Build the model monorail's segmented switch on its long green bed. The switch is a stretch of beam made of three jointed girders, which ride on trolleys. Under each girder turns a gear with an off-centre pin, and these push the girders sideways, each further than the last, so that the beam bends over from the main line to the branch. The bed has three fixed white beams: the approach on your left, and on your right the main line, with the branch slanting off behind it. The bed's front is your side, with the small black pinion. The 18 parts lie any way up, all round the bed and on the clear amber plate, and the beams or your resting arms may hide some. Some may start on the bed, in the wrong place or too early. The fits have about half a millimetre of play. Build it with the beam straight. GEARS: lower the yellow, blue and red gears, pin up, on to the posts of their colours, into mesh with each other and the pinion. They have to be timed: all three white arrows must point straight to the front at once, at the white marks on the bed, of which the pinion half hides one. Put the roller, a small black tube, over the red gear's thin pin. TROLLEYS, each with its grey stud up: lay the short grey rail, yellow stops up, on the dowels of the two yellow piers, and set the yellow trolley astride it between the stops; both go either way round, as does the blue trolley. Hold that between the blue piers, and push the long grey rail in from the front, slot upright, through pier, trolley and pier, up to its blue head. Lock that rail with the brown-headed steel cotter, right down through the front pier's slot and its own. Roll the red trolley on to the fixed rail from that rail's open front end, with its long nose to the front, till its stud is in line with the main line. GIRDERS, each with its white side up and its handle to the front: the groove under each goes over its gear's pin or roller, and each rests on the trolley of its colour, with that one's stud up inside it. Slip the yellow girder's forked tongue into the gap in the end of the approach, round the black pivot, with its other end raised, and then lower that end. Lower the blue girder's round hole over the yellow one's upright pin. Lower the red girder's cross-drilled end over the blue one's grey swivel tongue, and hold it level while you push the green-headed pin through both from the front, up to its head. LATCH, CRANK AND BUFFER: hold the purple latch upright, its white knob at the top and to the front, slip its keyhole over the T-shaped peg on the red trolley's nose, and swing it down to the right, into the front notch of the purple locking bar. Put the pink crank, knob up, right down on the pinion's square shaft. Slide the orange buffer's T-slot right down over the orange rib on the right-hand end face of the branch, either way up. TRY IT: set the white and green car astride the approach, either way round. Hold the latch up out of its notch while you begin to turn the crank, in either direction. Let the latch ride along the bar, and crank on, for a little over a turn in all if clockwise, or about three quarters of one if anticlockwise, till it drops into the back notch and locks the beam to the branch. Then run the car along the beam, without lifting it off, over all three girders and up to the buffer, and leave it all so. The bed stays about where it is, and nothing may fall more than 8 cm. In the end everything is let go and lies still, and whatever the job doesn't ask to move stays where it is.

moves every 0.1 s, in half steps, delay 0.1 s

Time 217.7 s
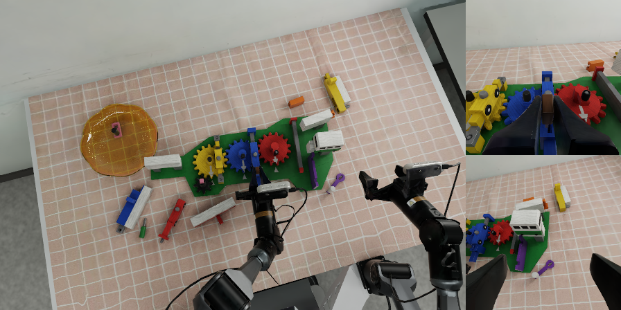C575 R590732301480569569598513516092 L516769313489527596599502511011

L504488501
L502490501
L500496500
hold
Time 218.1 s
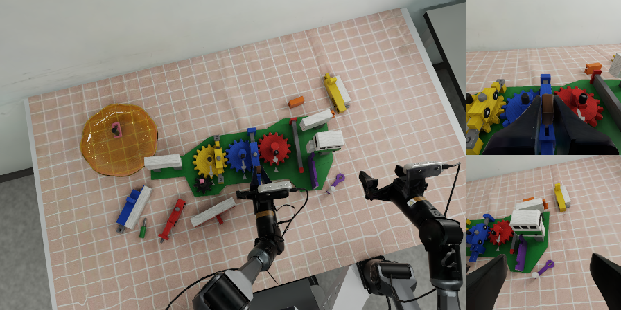C575 R590732301480569569598513516092 L517767313490526596599501510011

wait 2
L499502502
L499504502
L499508502
L499510502
L498512501
L498516501
